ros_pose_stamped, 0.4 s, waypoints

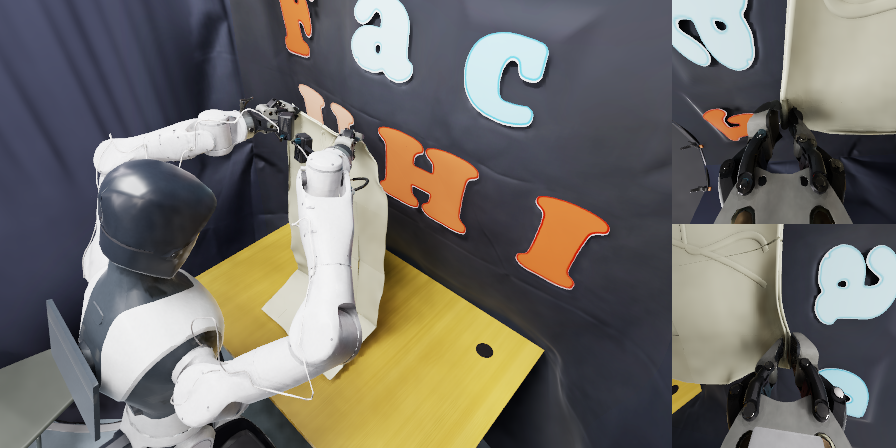R 576 -74 766, 86 50 -13, 15 -1 99, 9. L 575 160 764, 99 -8 -6, -6 -1 -100, 9. Camera -106 -716 1264, 53 55 -64, 72 -70 -1
right_pose: {position: {x: 0.5758, y: -0.0741, z: 0.7659}, orientation: {x: 0.401, y: 0.634, z: 0.585, w: 0.308}}
right_gripper: {position: 0.0088}
left_pose: {position: {x: 0.5747, y: 0.1600, z: 0.7640}, orientation: {x: -0.497, y: 0.533, z: -0.506, w: 0.461}}
left_gripper: {position: 0.0090}

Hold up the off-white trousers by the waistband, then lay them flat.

right_pose: {position: {x: 0.6661, y: -0.0459, z: 0.6961}, orientation: {x: 0.383, y: 0.629, z: 0.595, w: 0.323}}
right_gripper: {position: 0.0000}
left_pose: {position: {x: 0.6660, y: 0.1820, z: 0.6971}, orientation: {x: -0.491, y: 0.529, z: -0.511, w: 0.467}}
left_gripper: {position: 0.0000}
